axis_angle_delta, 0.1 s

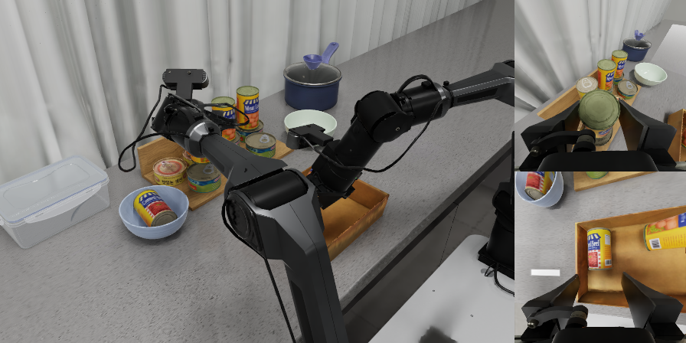R 254 57 92, 38 19 -90, 1 -98 -20, 67. L 536 72 161, 56 -67 -50, -76 -65 1, 54. Camera -145 590 623, 58 -58 -57, -71 -71 0

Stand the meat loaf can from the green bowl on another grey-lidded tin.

right position: 0.5 0.3 -1.1; rotation: -0.98 -0.03 0.20 0.6; gripper: 6.8
left position: 0.0 0.0 -0.8; rotation: 0.97 0.25 0.00 1.0; gripper: 1.3
